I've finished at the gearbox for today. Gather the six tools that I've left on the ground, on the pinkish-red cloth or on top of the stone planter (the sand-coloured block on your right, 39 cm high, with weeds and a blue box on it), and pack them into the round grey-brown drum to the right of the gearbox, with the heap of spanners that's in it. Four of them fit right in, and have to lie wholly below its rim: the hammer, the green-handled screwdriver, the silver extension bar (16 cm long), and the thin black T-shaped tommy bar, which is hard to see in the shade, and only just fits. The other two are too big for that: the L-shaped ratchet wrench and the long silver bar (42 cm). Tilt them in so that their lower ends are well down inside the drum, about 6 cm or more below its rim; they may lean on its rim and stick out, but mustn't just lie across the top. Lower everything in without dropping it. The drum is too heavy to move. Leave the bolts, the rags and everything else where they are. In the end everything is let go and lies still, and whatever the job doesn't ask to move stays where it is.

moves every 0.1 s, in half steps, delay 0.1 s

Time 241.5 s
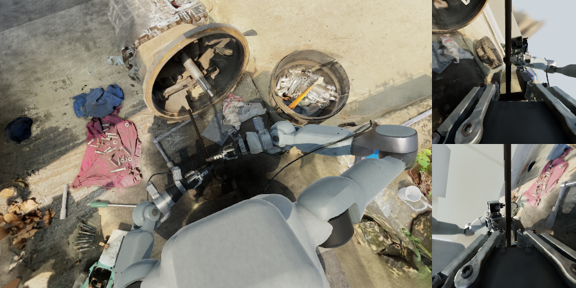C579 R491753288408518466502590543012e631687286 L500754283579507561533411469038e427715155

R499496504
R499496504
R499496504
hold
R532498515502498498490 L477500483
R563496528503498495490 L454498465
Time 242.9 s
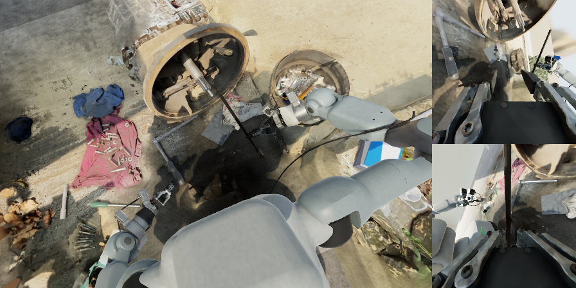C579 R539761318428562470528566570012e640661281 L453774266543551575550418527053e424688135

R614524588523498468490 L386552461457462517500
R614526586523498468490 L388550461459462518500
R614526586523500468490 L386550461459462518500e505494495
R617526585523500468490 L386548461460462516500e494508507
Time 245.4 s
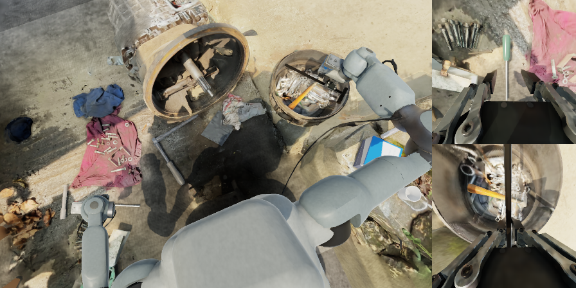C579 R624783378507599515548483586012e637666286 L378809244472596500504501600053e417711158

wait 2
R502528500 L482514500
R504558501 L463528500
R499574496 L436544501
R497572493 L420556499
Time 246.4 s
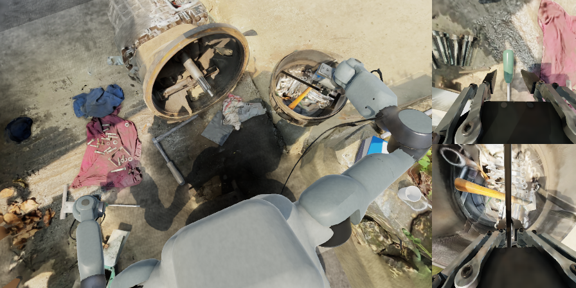C579 R624804378507598516547482586012e631677291 L362827244472596500505501600053e415715167

R501560496 L487532501
R502552498 L493520503
R504538499 L495508503
R505530497 L499502504
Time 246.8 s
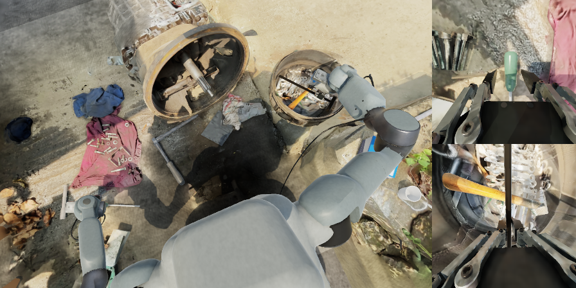C579 R624814378507599516548483586012e627684293 L361831243472596500504502600053e416717170

R502516498500500500516 L499500504502500500460
R500506498500500500516 L499498506502500500460
R498502500500500500513 L499498504502500500460
R497502497500500500505 L499498504500500500475
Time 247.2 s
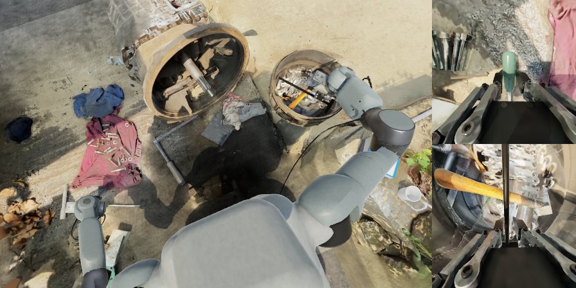C579 R625816378508598516548482586025e626685293 L361831244472596500504501600026e416717170

R497502497 L499500504500500500475
R495502497 L499500504500500500475
R497502497
R498502498
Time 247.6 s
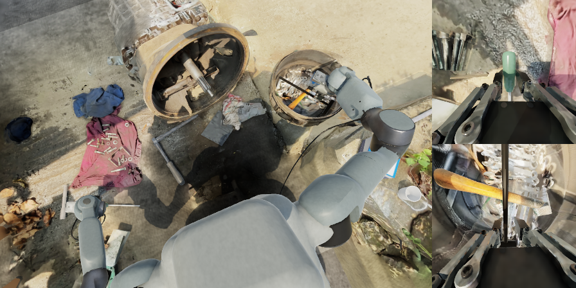C579 R625816378508598516548482586026e628683292 L361831244472596500504501600026e415716168

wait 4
R497468495 L504466501502500498490
R496434489 L508430502
R496392491 L537412520513514499490
R488374491500498502500 L573414540524524495490
R449384471493494513530 L615440545529532490490
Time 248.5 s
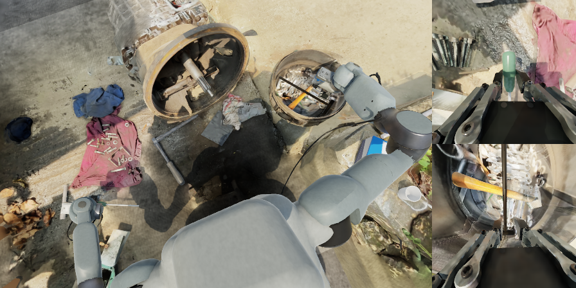C579 R626798375508599515548483586026e634673288 L368817247476596510511493599026e415710160

R419404448485492523530 L628454550533536491490e530464429
R396440424480490528522 L637462548535538489490e535468434
R388458420479490530507 L637460548536538487490
R386470412475490531500 L633456545534538487490
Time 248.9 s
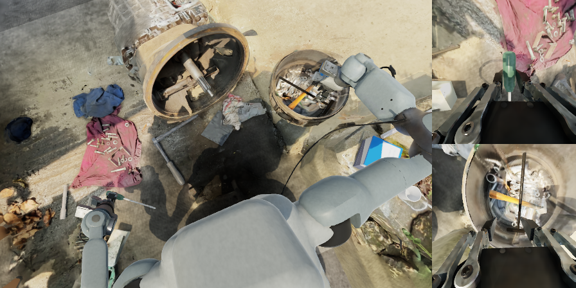C579 R607783362489599502545503589055e639663284 L394809258489592538535467588026e419703148

R388472412475490531500 L632454543534536487490
R391472417475494531500 L630450541534536485490
R389470417472494533500 L633448539534536485490
R387472418468496532500 L631446539532536484490
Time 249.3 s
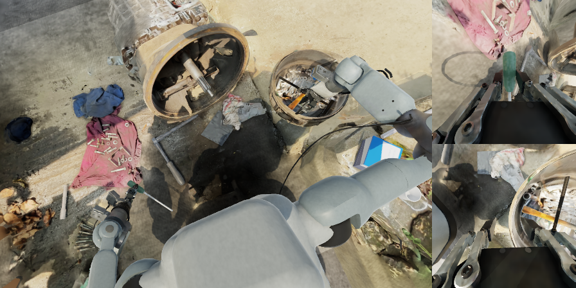C579 R584777344467593482537530588056e639663283 L420799267510579560551444565026e421697142

R382474421468498534500 L633444537532536482490
R381476425466500534500 L627440536532534482490
R383476427464500533500 L626438533532534482490
R382476429464504535500 L626432533534534483490
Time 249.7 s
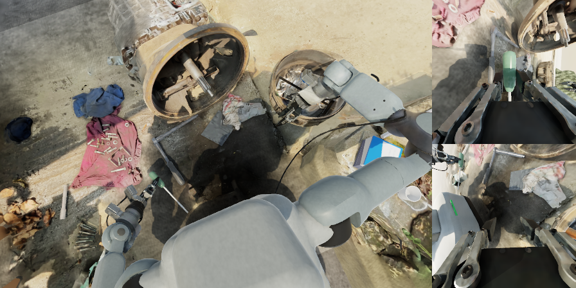C579 R559771328446574461526559577056e637668286 L447787274535561571556425536026e420696142

R387478426464506533500 L623430535534532483490
R395476420467510532500e485524511 L622430533533532481490
R394472413470512534500e493516505 L620426532533530481490
R402472403475516531500 L618426532535530481490
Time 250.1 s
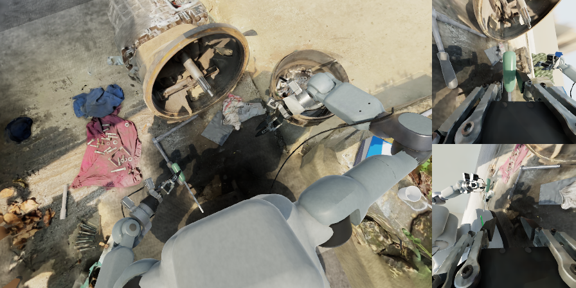C579 R536764314426547452513580559056e634675287 L471772280559537572550414504026e419702147

R404468395477520532500 L618424530535530481490
R416466390481522529500 L602432528531526482490
R427466394486524528500 L591438526526524483490
R447470413489518520500 L566458518519518490490
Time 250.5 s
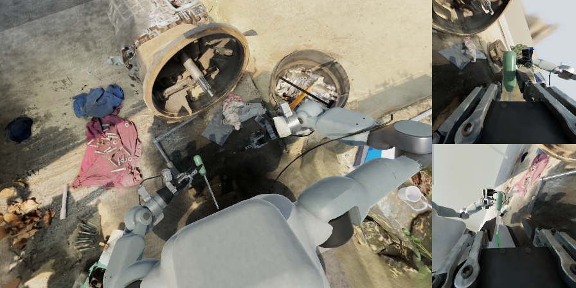C579 R518757296411524462503588547056e636676284 L493758285575513564537410475026e420711155

R463478433491512512500 L544470514514512493490
R482488469497506505500 L519486506507504495490
R495498485 L505494503
hold
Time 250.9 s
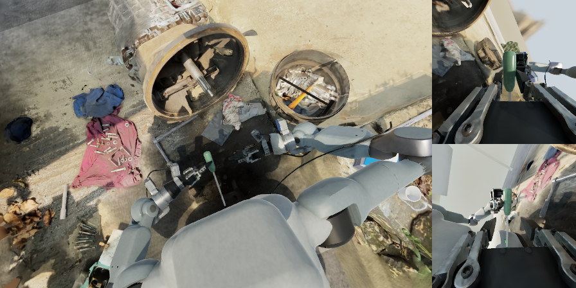C579 R513755287408517466501590544056e637676281 L498755287579507561533411468026e422715160

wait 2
R483506494
R464508488
R442508477498500502500
R430508475
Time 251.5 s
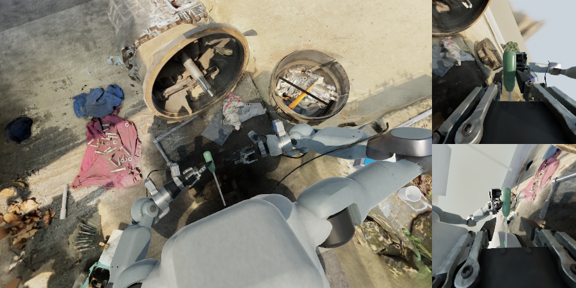C579 R507757286407518467502590544056e636679282 L498755287579507561533411468026e422715159

R438506476
R450502483
R464504488
R466504488
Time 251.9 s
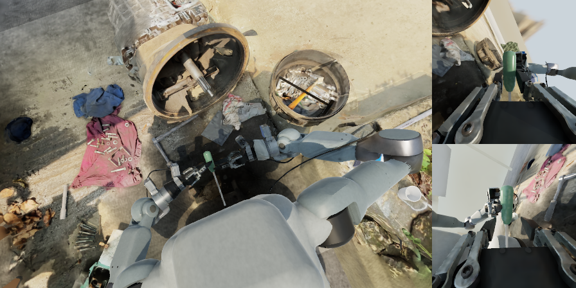C579 R497758282407517467501590543056e633686283 L498755287579507561533411468026e422715159

R481502492498500500460
R493500496498498500460
R500500500500500500460
R500500502500500500472
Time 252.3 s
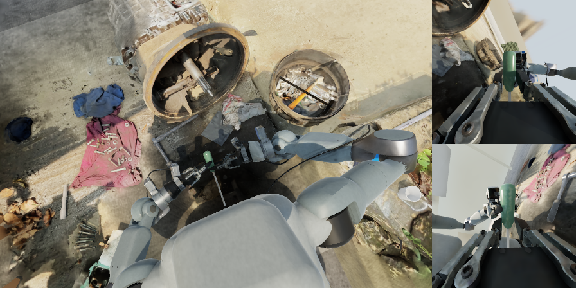C579 R494758281408517466501591542025e631688283 L498755287579507561533411468026e422715159

R500500502500500500475
R500502502500500500475
R500502502500500500475
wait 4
L502500498500500500528
L502500498500500500528
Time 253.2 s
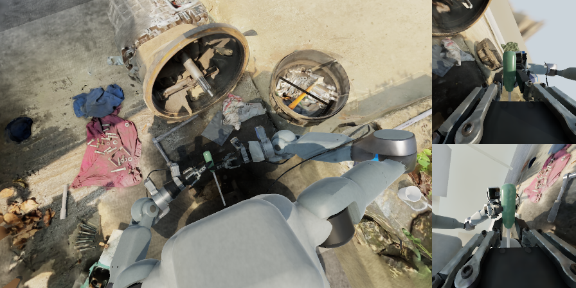C579 R494758281408517466501591542025e631688283 L498755287579507561533411468028e422715159

L502500500500500500525
R499494496 L498504502500500502509
R499494496 L498504500
R498496498
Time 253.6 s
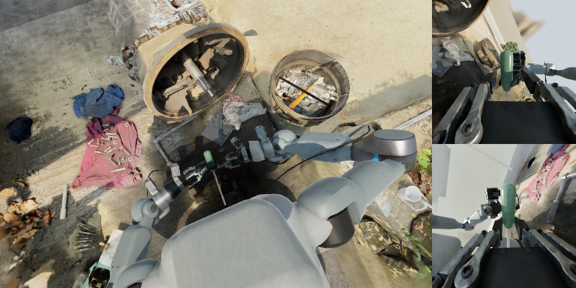C579 R494759281408517466501591543025e632688283 L499754286579507561533411468053e421715159

hold
hold
R529496517503496497490 L475500482
R556494535507494495490 L452498465
R563504577519484486490 L418508454495502503493
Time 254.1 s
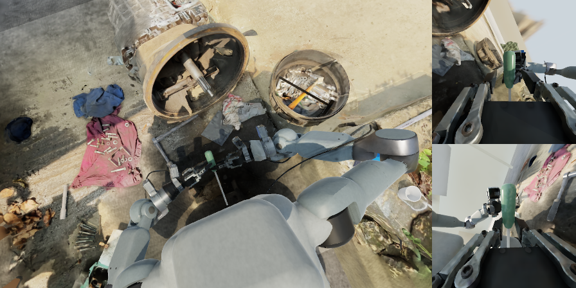C579 R499757284409519464501590544025e632686285 L494754283579507561533411468053e418711158

R556514602527474477490 L398516451493504505493
R549508631534472475490 L379540463489504512495
R554512637537470473490 L374558477486506517500
R556512637537468473490 L368564484486508517500
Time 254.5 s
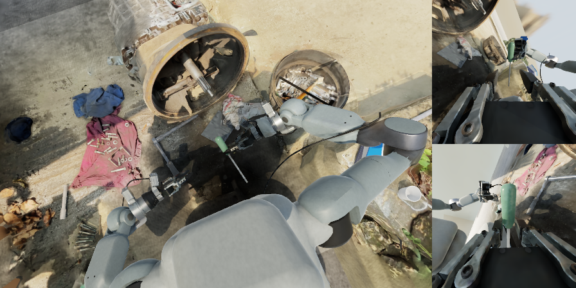C579 R512761303424544451504578563025e630680291 L473760275581516557537411473047e408701157

R554510637535470473490 L365562489486508517500
R559512634537474473490 L363564489484506519500
R564514629537476473490 L366562487484506519500
R572514622536478475490e469460549 L364558487485504521500
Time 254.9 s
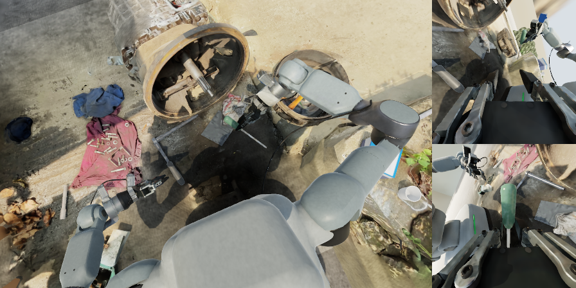C579 R524764328447569451502558581025e623678301 L447772272581532549547414479047e400696164

R575514619536480477490e475456542 L364556487485504523500
R586518615536482475490 L362554484486504526500
R584518610536484475490 L362550486486502526500
R586516605538488477490 L360546484486500528500
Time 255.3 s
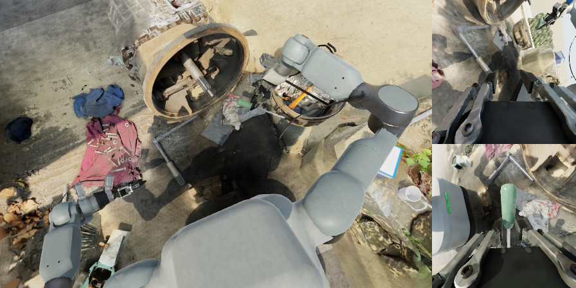C579 R541768350467588466498535594025e619671307 L421783268576550541560422485047e395694171

R586516603535488479490 L361544482487500530500
R593520598536490477490 L359540480487498532500
R597520599536494477490 L361538480488498534500
R598520593534496477490 L360534476488498536500
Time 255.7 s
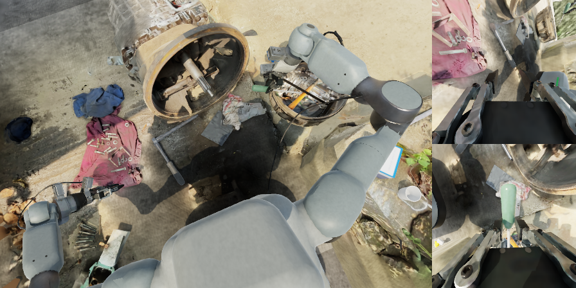C579 R559772370484598488493511599025e619668307 L394792264562570535577437491047e391691177

R600520593532498476490e504486499 L360532474488496538500
R601522590532502476490 L361528470487496540500
R608522589532504474490 L364524468489496543500
R611522583532504474490 L364518464488496545500
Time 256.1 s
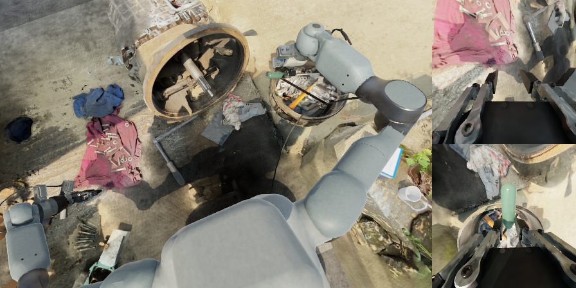C579 R579776389501599512493488599025e620667307 L366799258538588529592461497047e389688179

R609524581530504474490 L365516460488496546500
R598524568525506477490 L370514459488496546500
R583520561523506480490 L374512458488496546500
R556516543517502487490 L394510463489496541500
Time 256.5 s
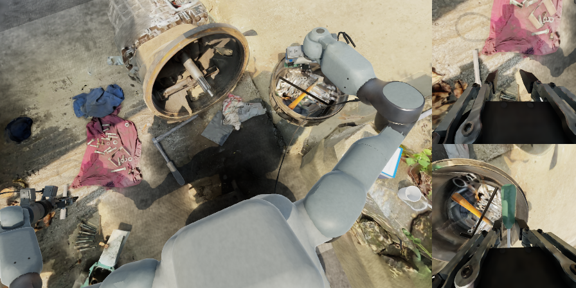C579 R598780404517594531492470595025e620668307 L338802249505598522600495502047e388684178

R541510527510502492490 L411508468490498535500
R522506513505502495490 L439506479493498523500
R507502506 L460506485495498515500
L481506492498498508500
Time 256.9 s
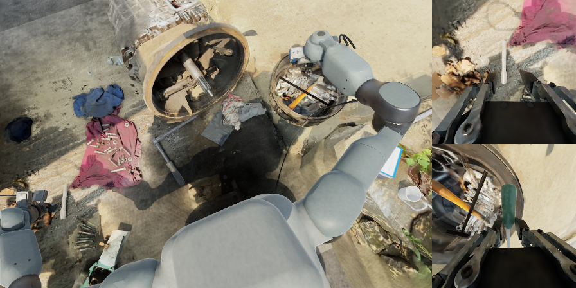C579 R603782408521591535492466594025e620669307 L323803244486598516599514503047e388684177

L497502497
hold
hold
hold
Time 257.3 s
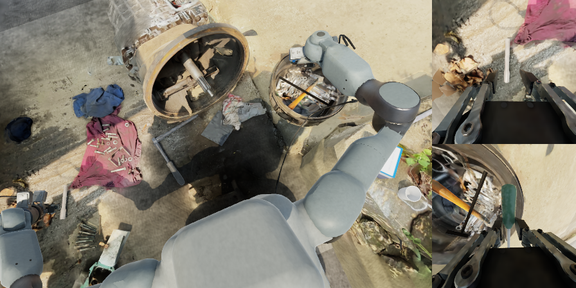C579 R603782408521591535492466594025e619671307 L323804244485597516599515504047e388686178

hold
R502532502 L497520503
R502562502 L492542507500502500500
R503586497 L492572510498504498500
R508588500 L488586510
R509588498 L486584509
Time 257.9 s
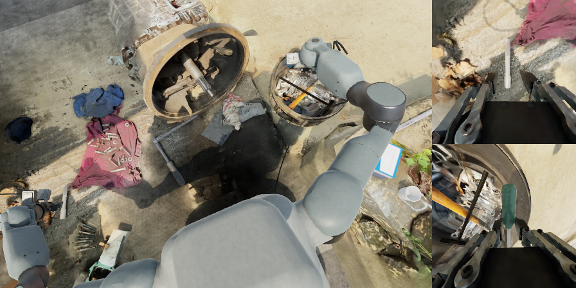C579 R602796408521591536491465593025e614677309 L321816247485597517599515501047e390693186

R509588498 L485574505
R508580500 L485556501
R510570500 L488546499
R512554503 L491530496
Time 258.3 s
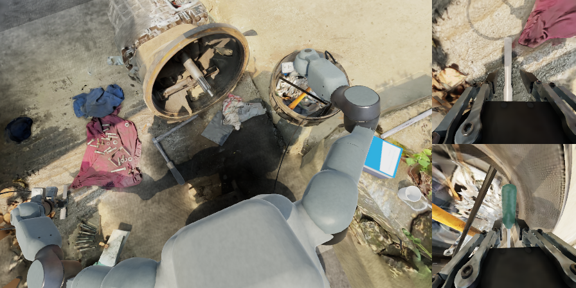C579 R602813408521591535491466594025e605687311 L319828249485597517599515501047e393702199

R512544501 L497520497
R510530502 L497508495
R505524503 L500504498
R503512503500500500516 L502502500500502500460
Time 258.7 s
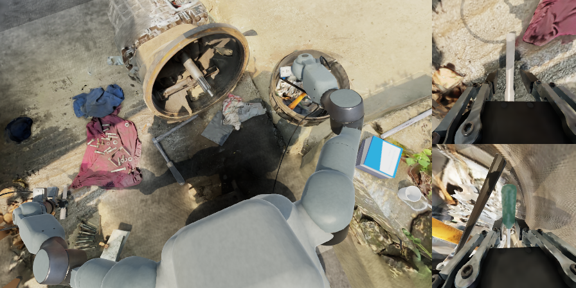C579 R603820408521591535491466594025e599692312 L318830248485598516599515502047e394704204

R504502501500500500516 L504502501500502500460
R504500499500500502514 L504502501500500500464
R502500498500502502505 L502502498500500500479
L500502498500500500479
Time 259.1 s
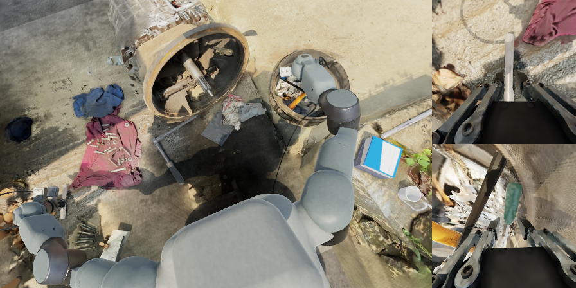C579 R602821408520591535491466594039e598693312 L319831249485597516599515502022e394704204

L500502498500500500479
hold
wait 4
R496468491 L504468501500500498490
R492438480 L508434502
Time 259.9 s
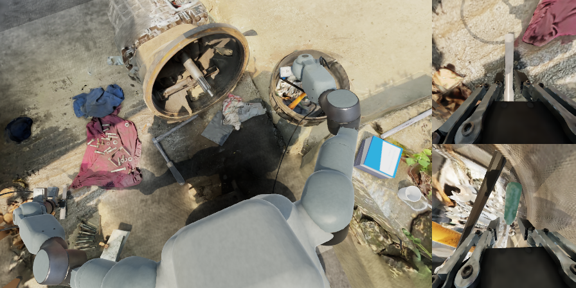C579 R603819407521591534493466594039e602690311 L320830248486598516599514502022e393702200

R483396484 L538414523508504490490
R468378485 L576416547514506483490
R447374478494496511510 L616444560518508473490
R436380464486496517510 L630460561521510470490
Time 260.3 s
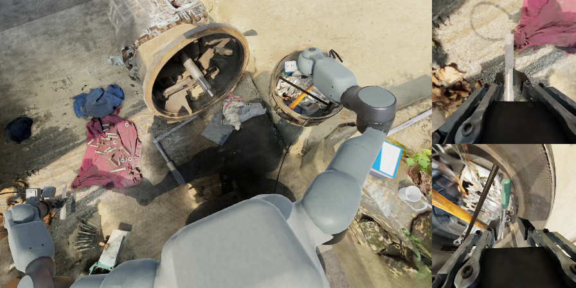C579 R602797403520592532494468595042e615677308 L332815253497597523600502502022e391695186

R410416442473498531507 L633468556521508468490
R391450427462502541500 L630466553519506467490e512502466
R389470417458504544500 L628464550519506469490e513506468
R395470418458506544500 L630462553521504470490
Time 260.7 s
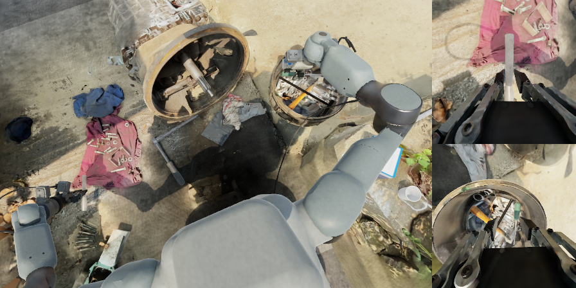C579 R582784387494600507501493600048e620670306 L358810262520591536598480498022e392693178

R400470415458506542500 L635460548519506469490
R403474409459508540500 L632456543517506469490
R411478399457510536500 L630452541517506471490
R417478394458510534500 L631452539517504471490
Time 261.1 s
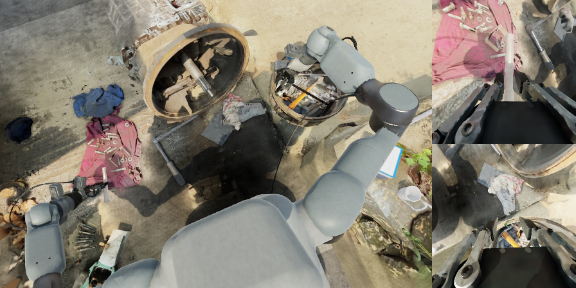C579 R562778368465591478505525597048e620672306 L384803270540580545591459492022e394694173

R419478390460512532500 L636450536515504470490
R420478386461514530500 L636448534515504470490
R425476381461514530500 L636444532515504470490
R428474378461516528500 L634444531515504470490
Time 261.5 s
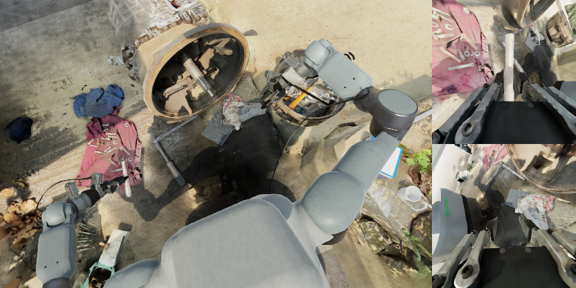C579 R543771343439568459505556583048e624675301 L414793276557564552579441486022e398696168

R431472374464518525500 L635442529514504472490
R431470374466518525500 L635440527514502472490
R432466371468518526500 L636438523514502472490
R434466369468520524500 L637436522512502472490
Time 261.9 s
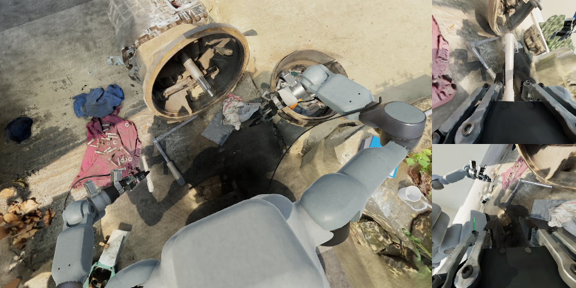C579 R531765323424547456505573569048e629675294 L437784280567549556568429481022e402699165

R437464366469520522500 L635432521512502472490
R438462364471520522500 L633430519512502472490
R445466376473518519500 L632430514512500474490
R451470387476516515500 L634430513512500474490
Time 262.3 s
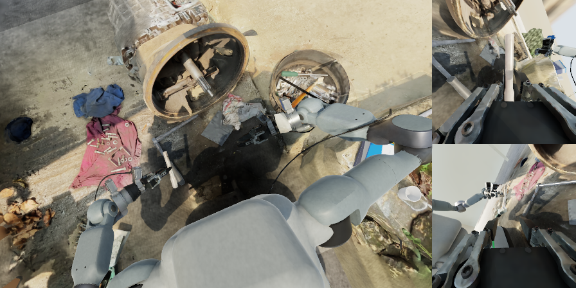C579 R520758299411526462503585552048e635674287 L462773283574533559555420476022e409705161

R464476421483512513500 L636426513512500474490
R476484442486508507500 L634426513512500472490
R489494473493504503500 L618432511509500475490
R497496487 L605440508509500479490
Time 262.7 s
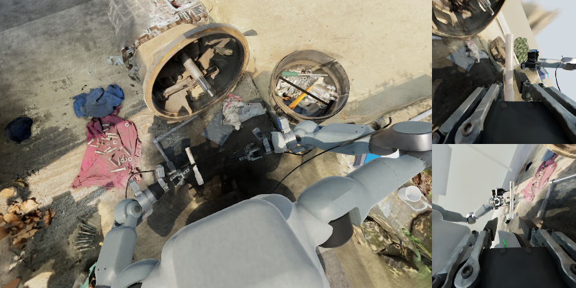C579 R514755288407518466501590544048e636673285 L487762285578516561540413472022e418712159

R498500498 L574452508508500483490
L554464506507502487490e511512506
L524478503503502495490e496502507
L509484504
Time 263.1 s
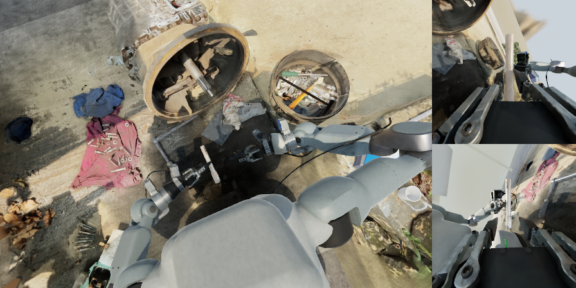C579 R514755288407518466501590544048e637673285 L498756286579508561533411470022e423715159

L501488504
L501488504
L501488504
L501488504
L502488502
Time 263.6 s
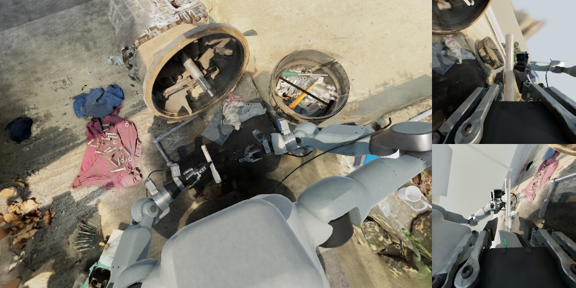C579 R514755288407518466501590544048e637673285 L498756286579508561533411469022e423715159

L500492500
L500496500
hold
hold
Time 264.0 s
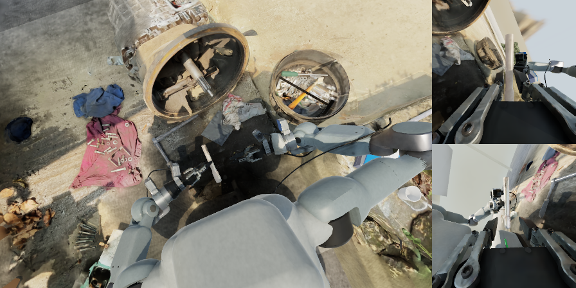C579 R514755288407518466501590544048e636674285 L499755286579508561533411469022e422715159

R473504490
R449510483502500500500
R428508474
R426510474
R437506478
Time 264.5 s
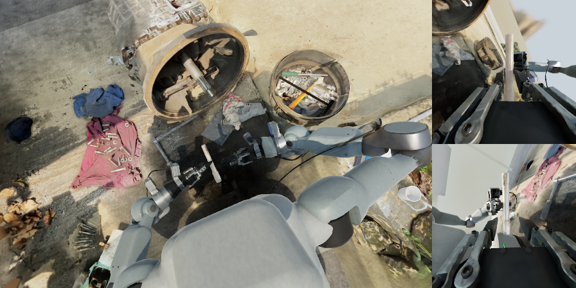C579 R502758284407518467502589545048e633680286 L499755286579508561533411469022e422715159

R452504484
R475502493502500500460
R493500496500500502460
R500500500500500500461
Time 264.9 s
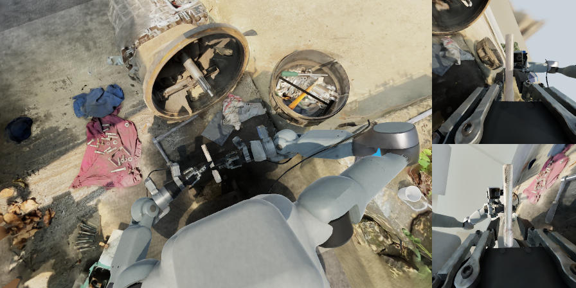C579 R496758282407517466500589545021e631684288 L499755286579507561533411469022e422715159

R502502500500500500479
R502502500500500500479
R502502500500500500479
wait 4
L500500500500500500525
L500500500500500500525
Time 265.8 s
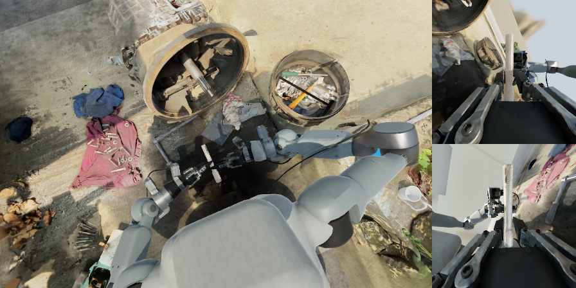C579 R496758282407517466500589545021e631684288 L499755286579507561533411469024e422715159

L500500500500500500522
R496496499 L500504498500500500507
R496494499
R498496502 L500504498
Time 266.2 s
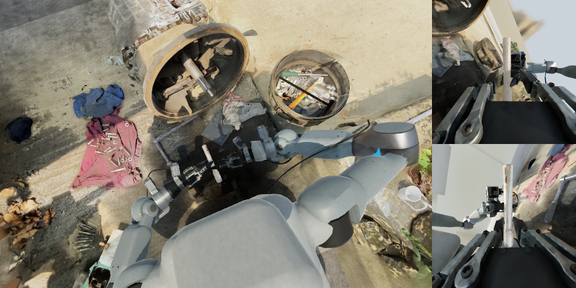C579 R496759282408518466501589545021e631684288 L498754287579507561532411468046e422715159

R498496502
hold
R528498522503496497490 L477500483
R556498543505492495490 L453498463
R562516591516482485490 L418494452500494502500
R554530620524472476490 L401490448500490502500
